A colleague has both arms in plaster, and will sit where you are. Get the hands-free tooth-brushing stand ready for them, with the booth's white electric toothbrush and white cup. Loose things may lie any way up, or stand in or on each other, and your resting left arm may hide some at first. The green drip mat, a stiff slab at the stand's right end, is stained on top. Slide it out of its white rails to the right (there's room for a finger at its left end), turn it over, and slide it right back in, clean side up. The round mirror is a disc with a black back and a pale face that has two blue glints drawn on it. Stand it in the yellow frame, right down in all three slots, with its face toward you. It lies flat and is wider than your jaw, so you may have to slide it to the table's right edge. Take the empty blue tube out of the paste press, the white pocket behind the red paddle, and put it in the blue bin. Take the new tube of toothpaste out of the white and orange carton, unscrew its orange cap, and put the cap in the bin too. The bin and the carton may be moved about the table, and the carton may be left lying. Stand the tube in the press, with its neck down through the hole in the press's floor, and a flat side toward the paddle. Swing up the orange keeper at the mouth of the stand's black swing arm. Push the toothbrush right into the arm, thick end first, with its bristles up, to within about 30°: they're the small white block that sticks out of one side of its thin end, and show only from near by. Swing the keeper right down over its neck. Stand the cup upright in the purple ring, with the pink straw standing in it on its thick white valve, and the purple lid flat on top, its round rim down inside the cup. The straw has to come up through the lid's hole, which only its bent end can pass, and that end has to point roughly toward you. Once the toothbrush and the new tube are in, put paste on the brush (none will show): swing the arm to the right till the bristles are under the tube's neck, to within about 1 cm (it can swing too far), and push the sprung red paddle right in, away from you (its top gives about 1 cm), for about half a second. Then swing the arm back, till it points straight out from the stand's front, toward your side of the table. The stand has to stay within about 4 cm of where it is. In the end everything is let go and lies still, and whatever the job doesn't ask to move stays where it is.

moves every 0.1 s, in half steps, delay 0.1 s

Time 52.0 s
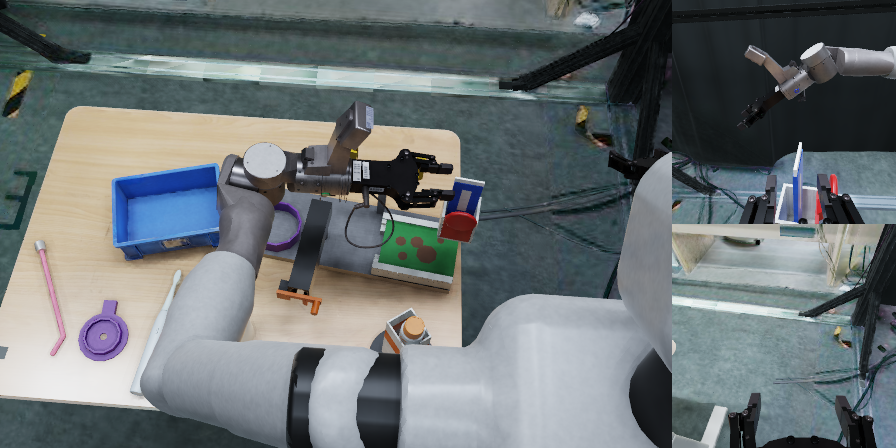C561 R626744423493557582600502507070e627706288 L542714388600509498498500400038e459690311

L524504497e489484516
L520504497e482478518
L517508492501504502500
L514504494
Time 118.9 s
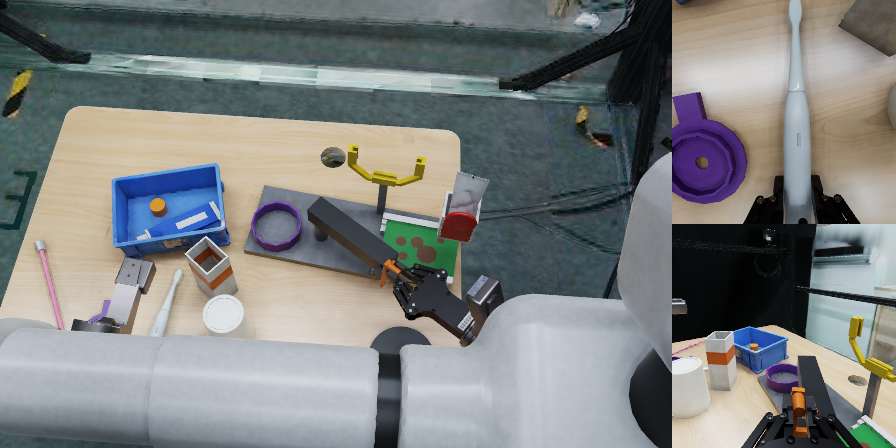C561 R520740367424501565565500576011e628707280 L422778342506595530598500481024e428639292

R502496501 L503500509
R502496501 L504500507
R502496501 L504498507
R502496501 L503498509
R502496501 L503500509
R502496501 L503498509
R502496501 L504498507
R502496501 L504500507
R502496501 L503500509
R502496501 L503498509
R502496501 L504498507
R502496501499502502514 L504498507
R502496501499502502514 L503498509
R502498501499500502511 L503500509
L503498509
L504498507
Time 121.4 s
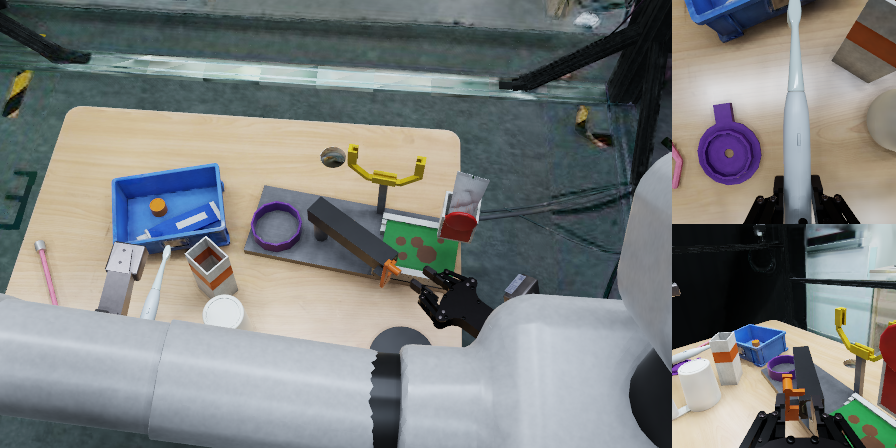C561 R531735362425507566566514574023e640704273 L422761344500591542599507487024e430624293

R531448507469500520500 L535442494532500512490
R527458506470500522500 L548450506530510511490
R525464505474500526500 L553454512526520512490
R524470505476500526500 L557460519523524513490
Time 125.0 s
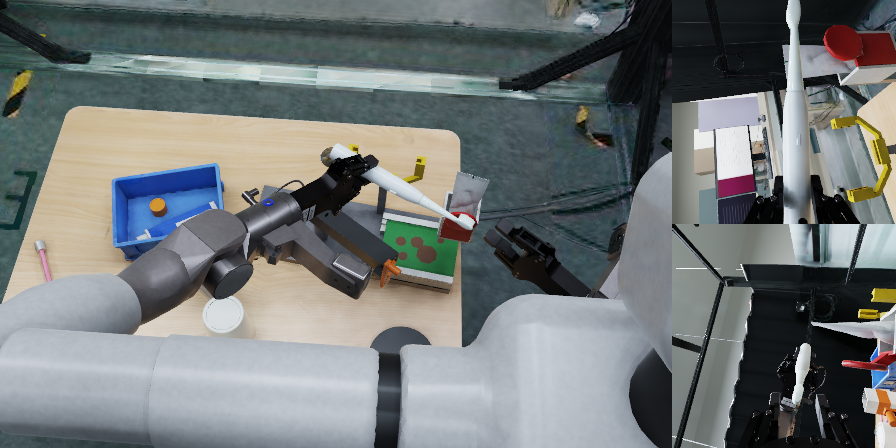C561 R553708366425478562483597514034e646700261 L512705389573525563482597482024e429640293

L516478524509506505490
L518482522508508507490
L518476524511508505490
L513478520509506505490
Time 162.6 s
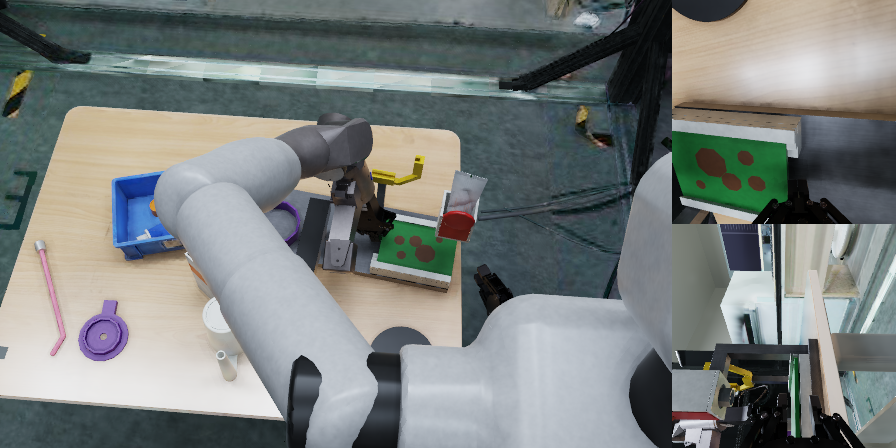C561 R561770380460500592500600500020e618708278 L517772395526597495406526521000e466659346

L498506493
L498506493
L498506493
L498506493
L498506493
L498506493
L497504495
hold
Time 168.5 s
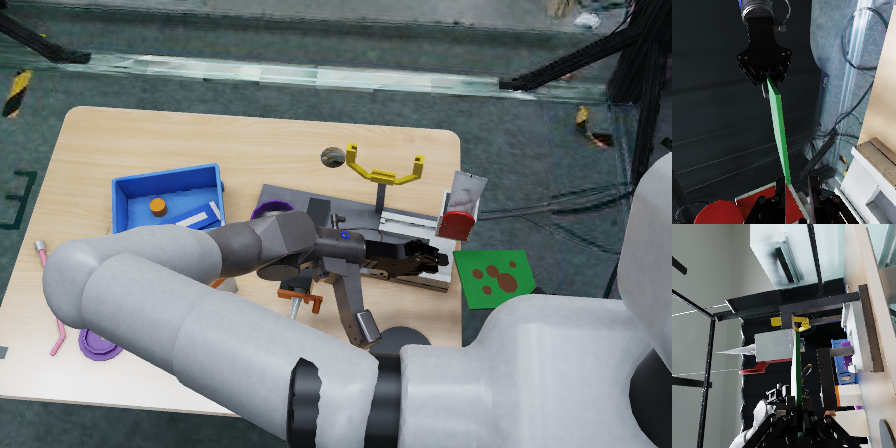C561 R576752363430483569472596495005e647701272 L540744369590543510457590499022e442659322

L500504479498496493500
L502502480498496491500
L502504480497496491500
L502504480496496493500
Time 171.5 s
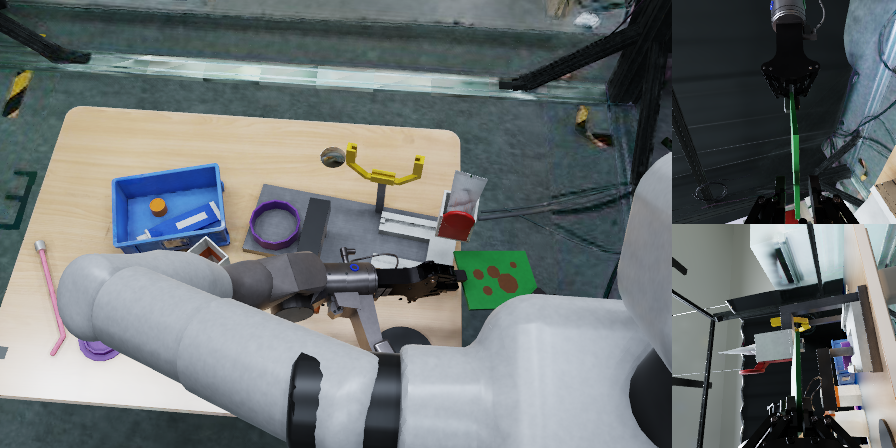C561 R576752363430483569472596495005e647701272 L547744363594530516471596495022e444665321

L517502507501502498500
L515500506
L515500506
L517500507
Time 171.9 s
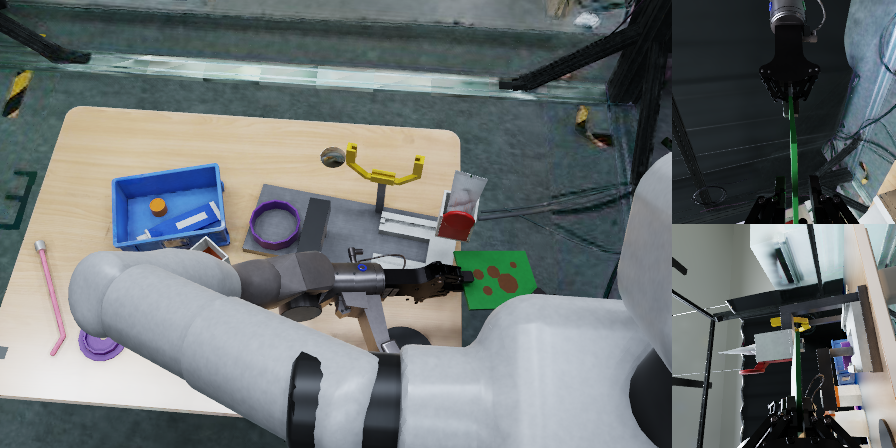C561 R576752363430483569472596495005e647701272 L550746363594529515471596495022e446667322

L515498506
L508496507502498499478
L504494507502498499478
L505494506501500498489
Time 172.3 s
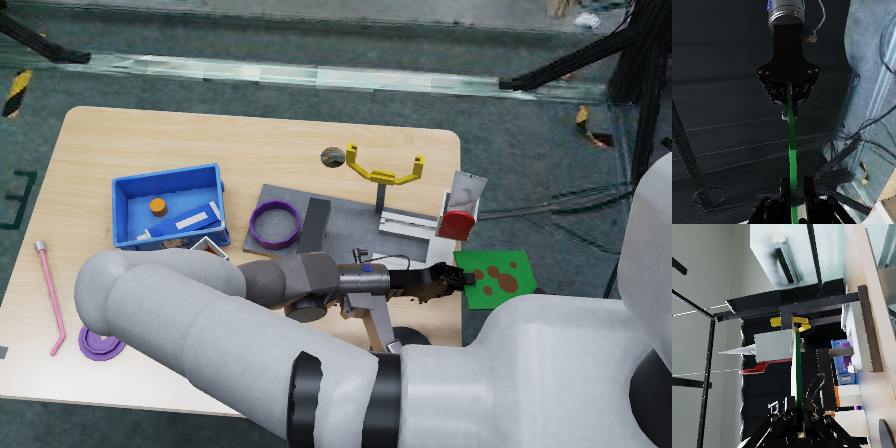C561 R576752363430483569472596495005e647701272 L552746363594529515471596495012e446668323

L503496505
L502496507
L502494507
L503494505
L503496505
L502496507
L500494506
L501494504
L503496505
L502496507
L503496505
L503496505
L500496506
L501496504
L503496505
L503496505
R500500500500500500518 L501496504
R500500500500500500518 L501496504
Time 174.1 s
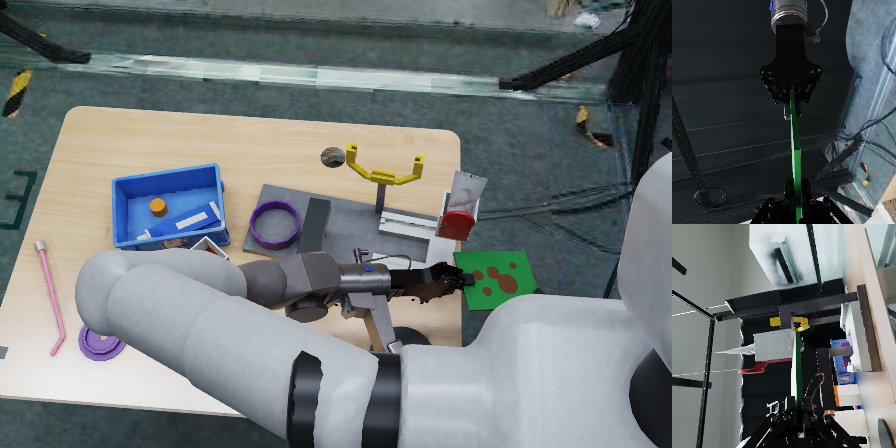C561 R576752363430483569472596495006e647701272 L552746363595529515472596495005e447668323

R498500499500500500514 L503496505
L503496505
L503494505
L503494505
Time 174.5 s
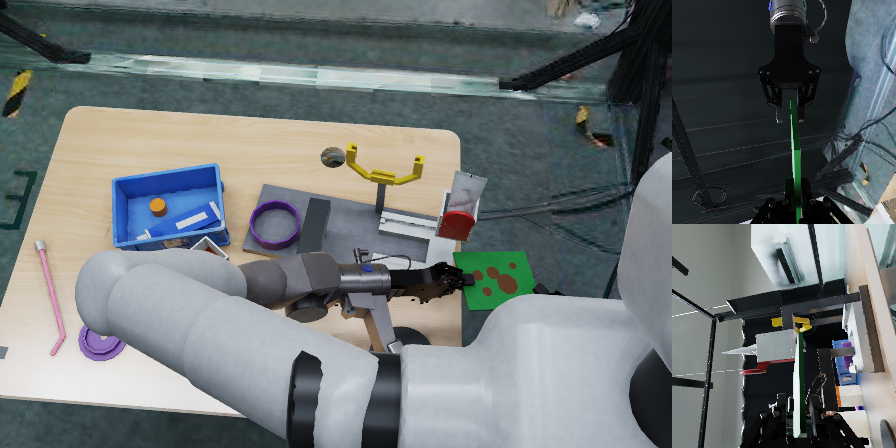C561 R576752363430482569471596495021e647701272 L552746363594529515471596495005e447668323

L503494505
R526510504 L503494505
R548516508 L503494505
R553520510 L503494505
R529512507 L501496504
R510506503
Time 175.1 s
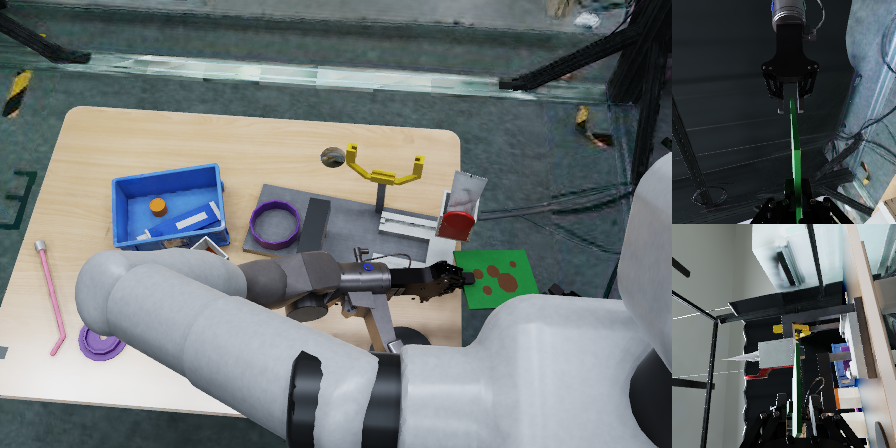C561 R583754364431482570470595495022e648701273 L552746364594529516471596495005e447668323

L500498500458488494496
L500498500417474486496
L501498498405470484496
L501502496403472484496
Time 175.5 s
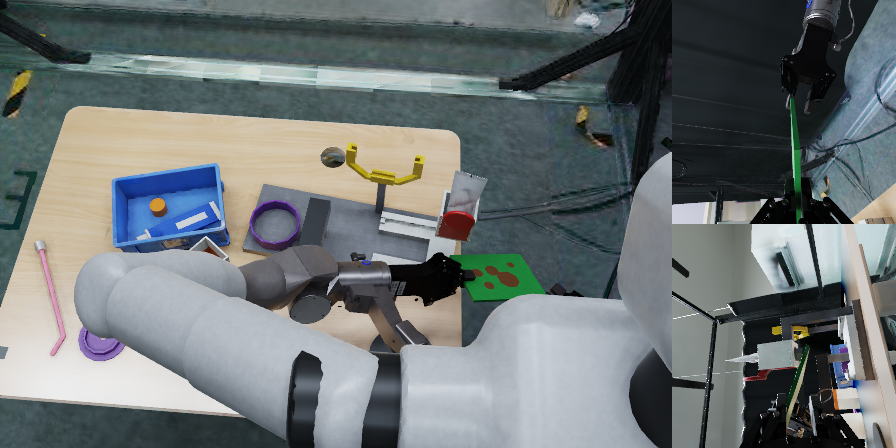C561 R584755364430482570471596495022e648701274 L552746364594529516479591463005e446668322

L501498496403472482496
L499502496408474485496e495504488
L500504487444488492496e495504488
L500498494441484489496
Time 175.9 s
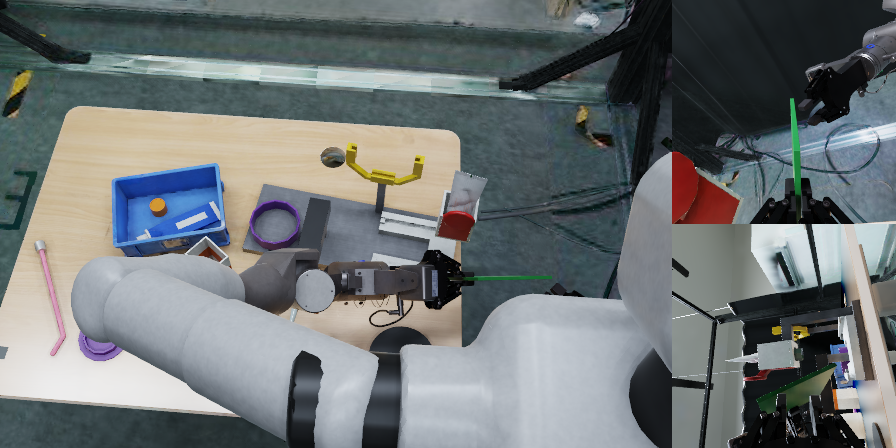C561 R584755364430483570471596495022e648701274 L552746364594529516502541409005e446668321

L500498500413474485496
L500502494401472483496
L499504489398472484496
L499504489400472485496e491504481
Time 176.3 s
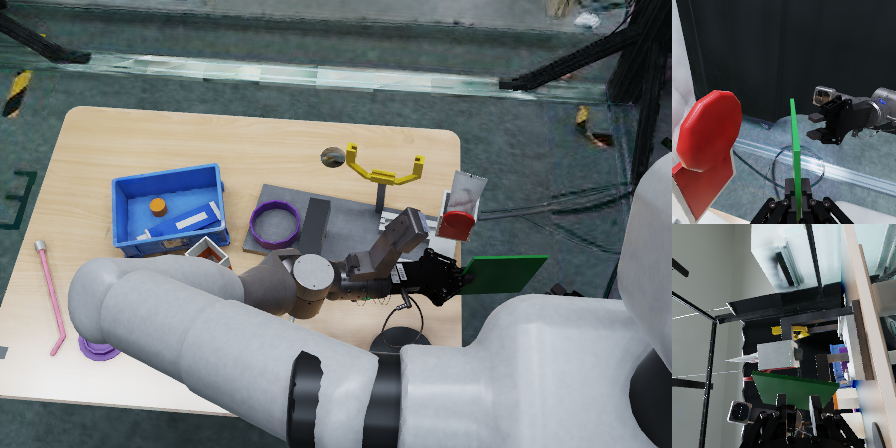C561 R584755364430483570471596495022e648701274 L552745365595528516523479405005e445668320

L500500492403472484496e492510477
L502496499403470482496
Re494502492 L502496499403472482496
Re493502489 L501496498403472482496
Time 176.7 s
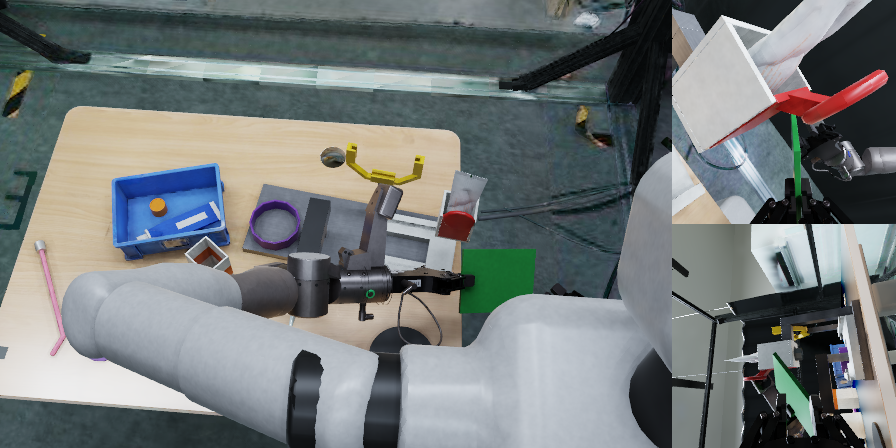C561 R584755364430483569471596495022e648701274 L552746364594529516533418453005e444668317

L501498498403472484496
L498502499446484492496e500510487
L499500502490498499496e500510487
R487498496
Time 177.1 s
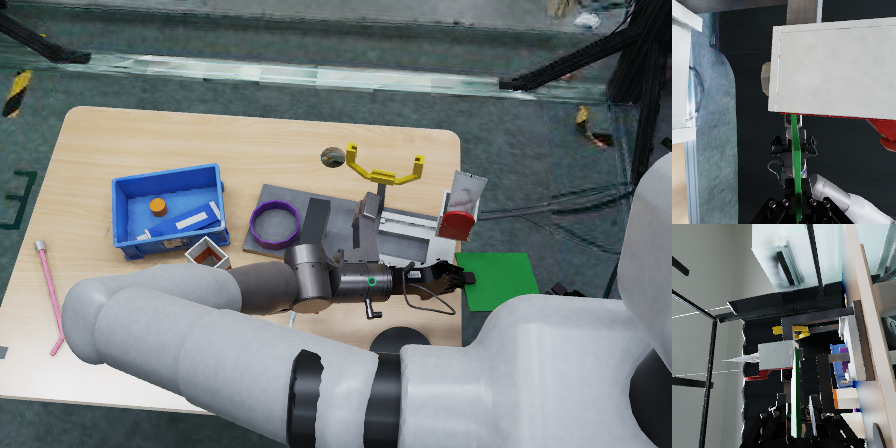C561 R584754364430482569471596496022e647701273 L552746363595529515529404504005e444669317

R477494493
R473488494500502500500
R478490496
R482490497
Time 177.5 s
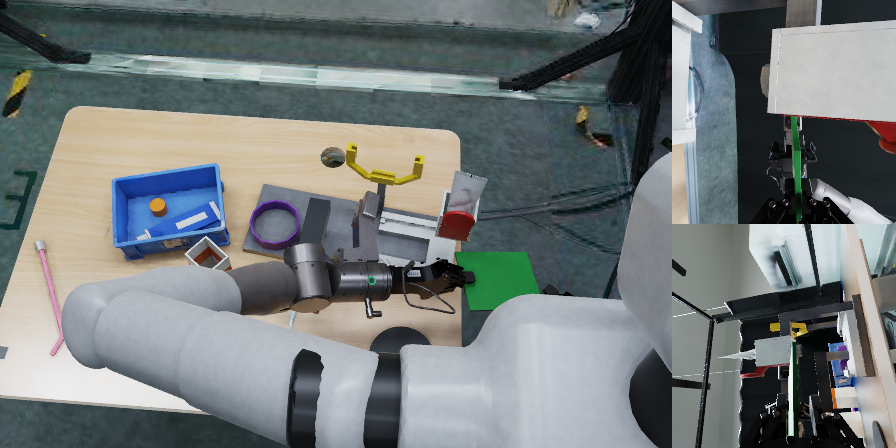C561 R580754363430484570472596495022e647701271 L552746364595529515528404504005e444670316

R486492498
R486492498499504502500
R486494498
R484494497
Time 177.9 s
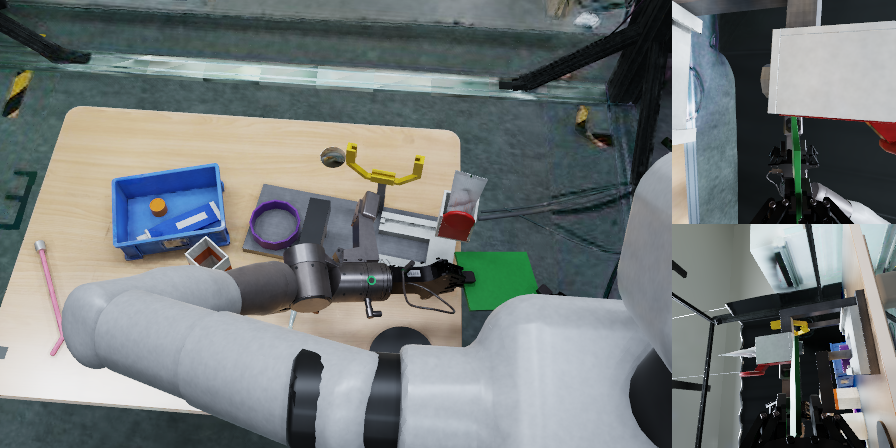C561 R577753362431483571472596495022e646701270 L552746364595529515528404504005e444670316

R492496500
R496496499502500501478
R498498499500500500478
R498498499500500500489
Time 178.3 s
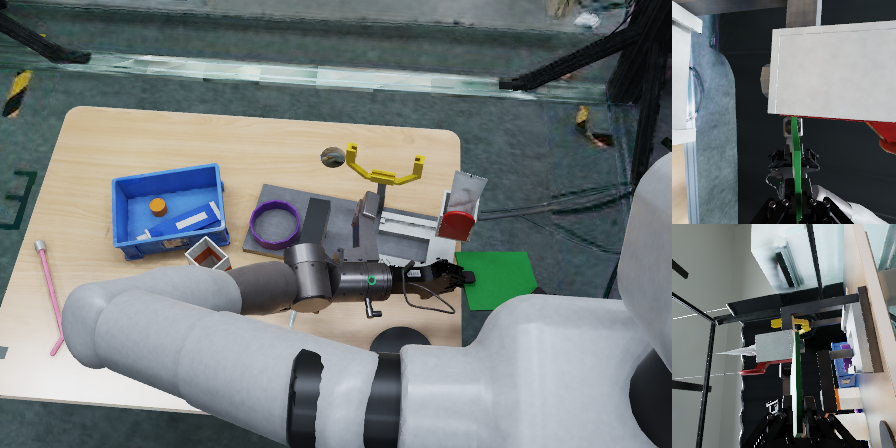C561 R576752362432483571472596495011e646701269 L552746364595529515528404504005e444670316

hold
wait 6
L501500498500500500518
L501500498500500500518
L498500499500500500514
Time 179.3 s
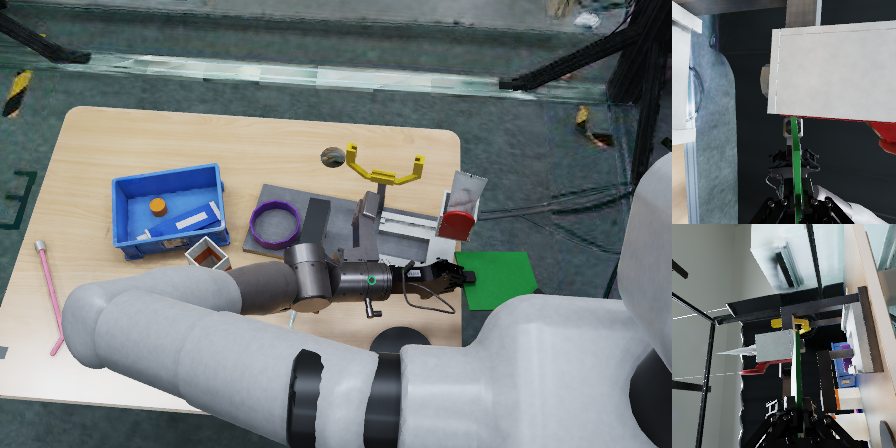C561 R576752362432483571472596496005e646701269 L552746364595529515528404504007e444670316

hold
hold
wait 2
L470490497
L443480494504500501500
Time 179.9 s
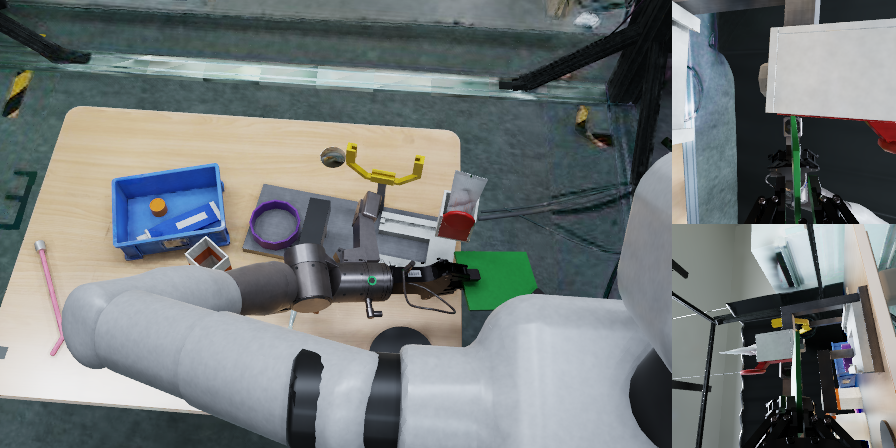C561 R576752362432483571472596496005e646701269 L552745363595528515528404504022e443669315

L435478493
R509522511501512490496 L442468497516504503500
R517542522504524480496 L444458504528508504500
R511532514501518488496 L466468509518504503500
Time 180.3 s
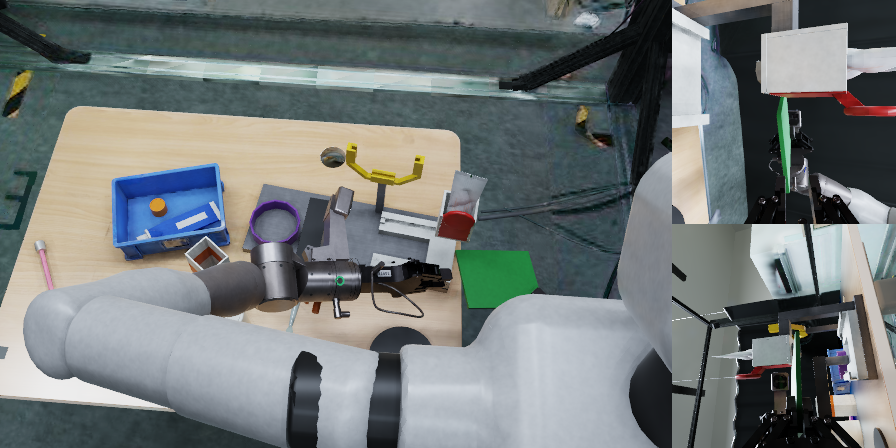C561 R577755364435486575477597498005e644702268 L540740362595529515530405495022e437662311

R514530517500518487496 L476470512520504504500
R526538526502528480496 L476462510528510504500
R535540536498532479496 L468454516532510503500
R538536541494530479496 L468454516534508504500
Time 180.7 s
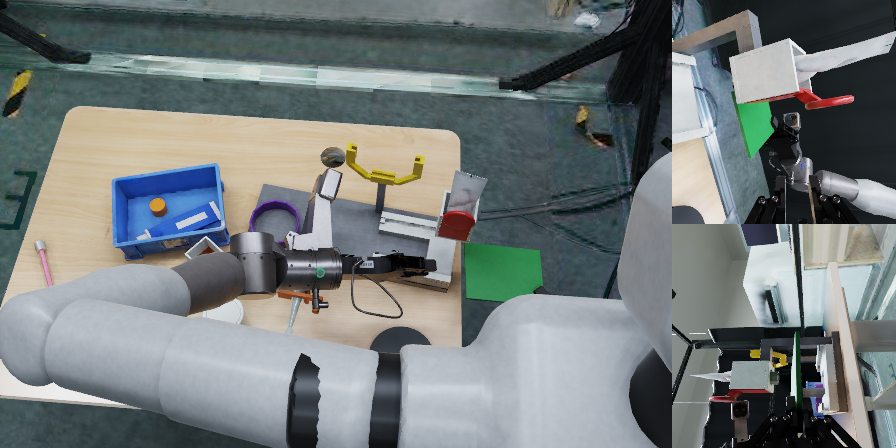C561 R581762368447493585489599502005e639704268 L533733363595529515531408477022e434656307

R508536538496522484496 L469456514534508506500
R474534530498512491496 L473460513530508505500
R468522522499506498496 L482472511518504503500
R488504513 L483474509518504503500
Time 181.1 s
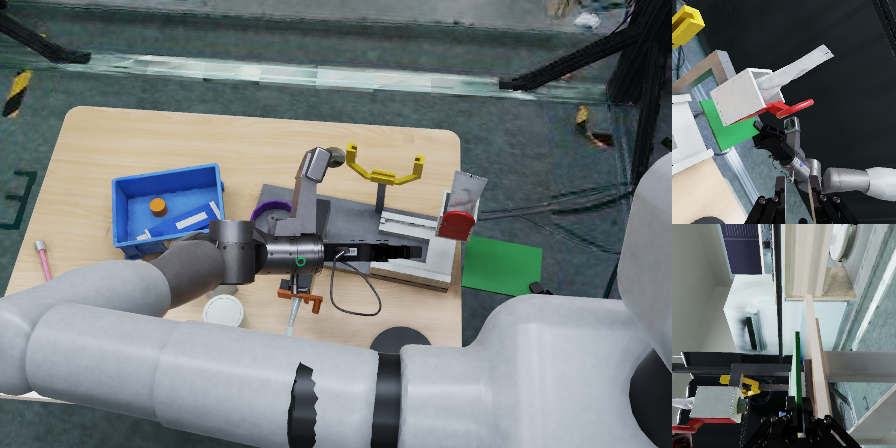C561 R581770374459500591499600499005e632706269 L528725366595528515532416456022e432651304

R498498506 L481470509522506502500
R501498502 L480470511520506502500
L489482507512504501500
R501498502 L492486506510502503500
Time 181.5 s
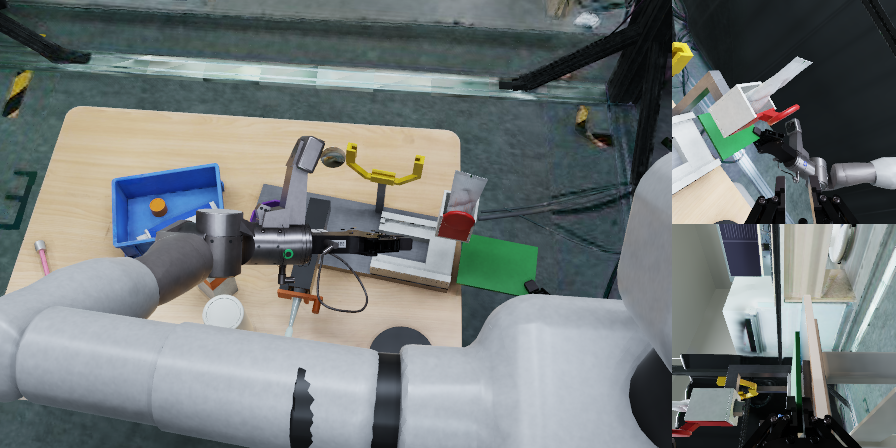C561 R580770375459501591499600499005e630706270 L524721367595528515532424444022e431648302

R501498502 L493484504510502501500
R501498502 L490484505510502501500
R501498502 L492486506510502501500
L492486506510502501500
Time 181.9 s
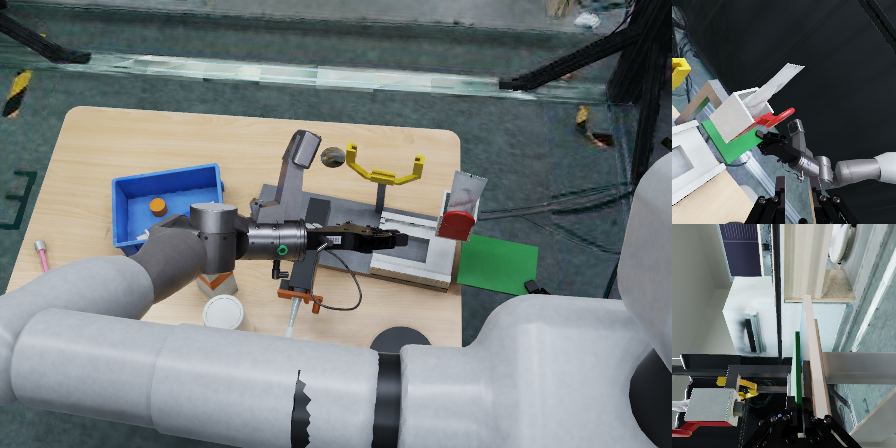C561 R580770375460500591499600499005e630706270 L523719367595528515532427439022e430646301

L493486504510504501500
L493486504510502503500
L494492505
L499496504
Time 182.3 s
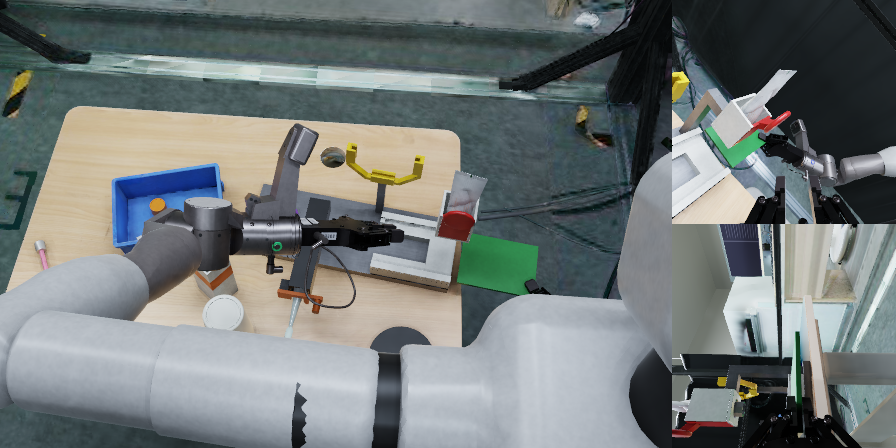C561 R580770375460500591499600499005e630706271 L521716368595529516531432434022e430645300

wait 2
R495500503
R490500505
R482500505
R478500504
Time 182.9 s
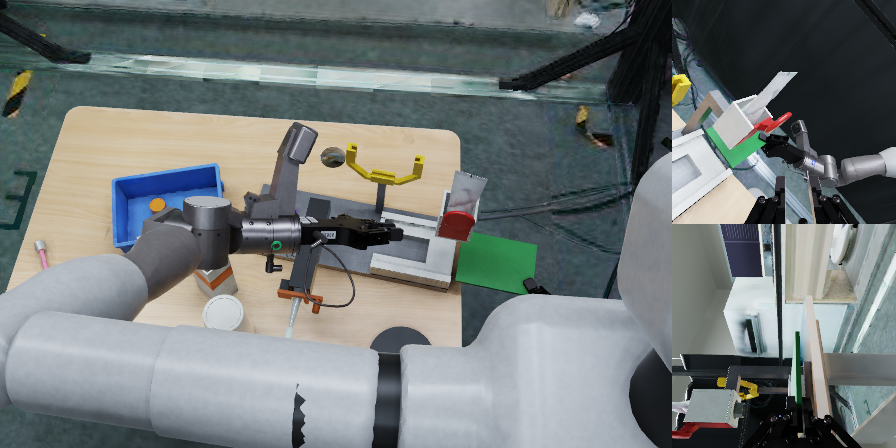C561 R579770376460500592499600500005e629707271 L521716368594529516532433433022e430645300

R474502503
R474502505
R462500508
R453498511
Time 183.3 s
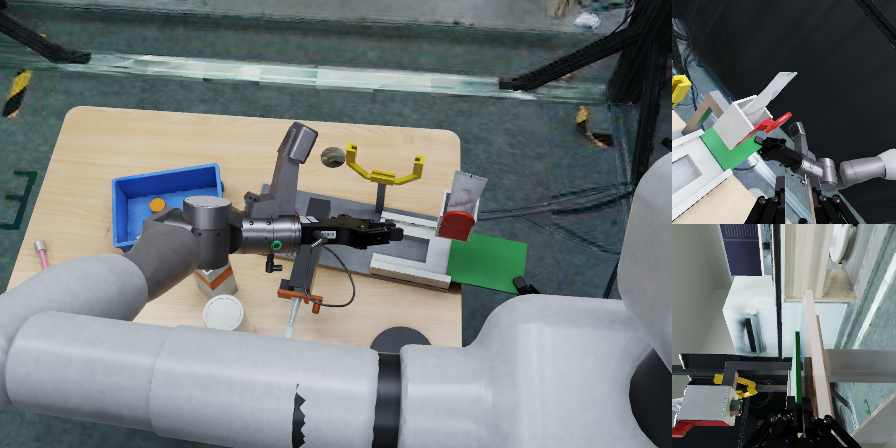C561 R575770377460500592499600499005e627707272 L521716368594529516532433433022e430645300

R469500507
R472500504
R469500505
R467498507
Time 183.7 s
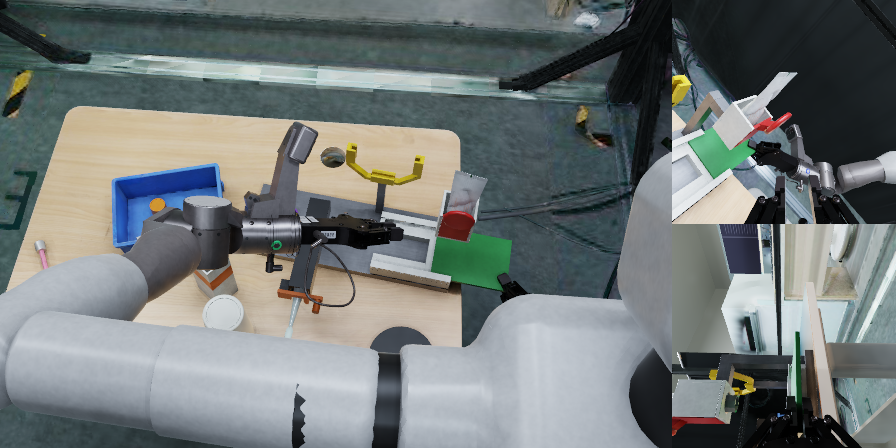C561 R569770378460500592499600499005e623708274 L521716368594529516532433433022e430645300

R480500504
R482500503
R482500503
R482498503
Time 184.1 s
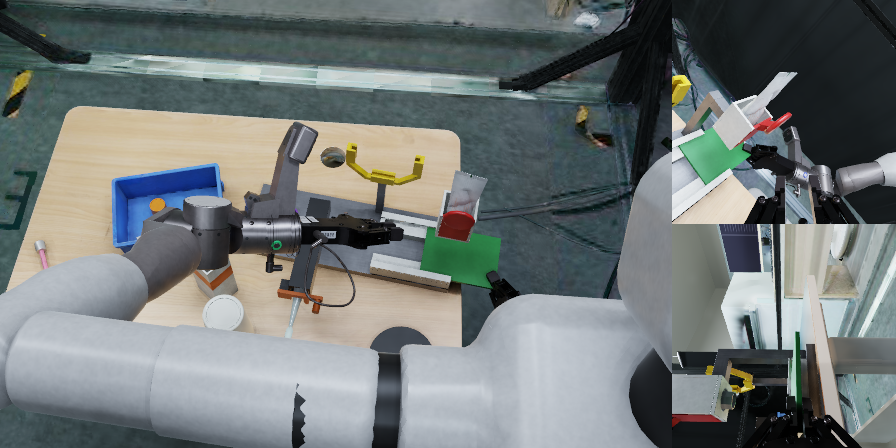C561 R564770379460500592499600499005e619708276 L521716368594529516532433433022e430645300

R482500503
R482500503
R482498503
R487500500e502500513
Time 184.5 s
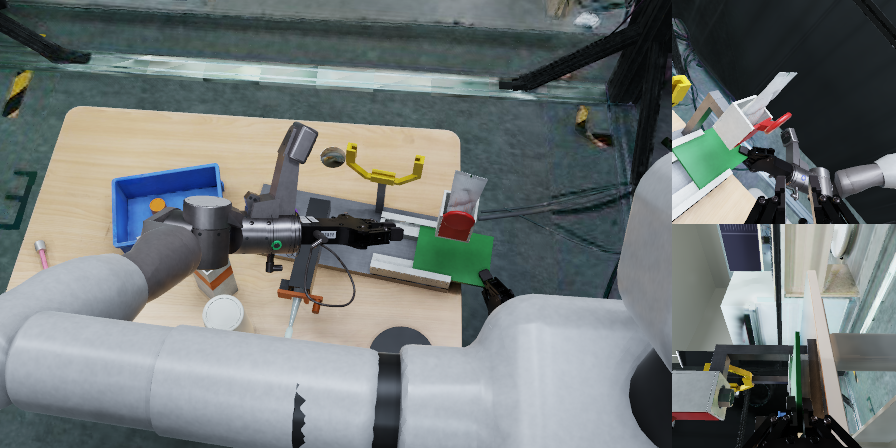C561 R561770380460500592499600499005e618708277 L521716368594529516532433433022e430645300

R494500500e505500512
R496498501
hold
hold
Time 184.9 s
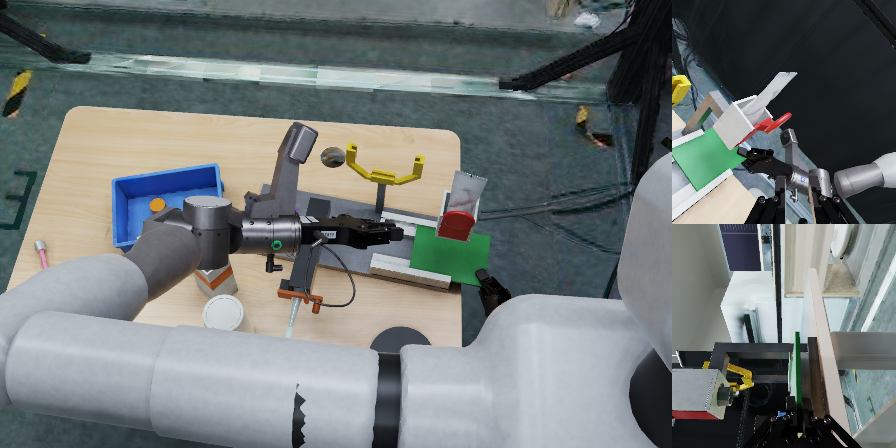C561 R560770380460500592499600499005e618708279 L521716368594529516532433433022e430645300

R498500499500498500514
R498500499500498500514
R500500500500500500511
hold
hold
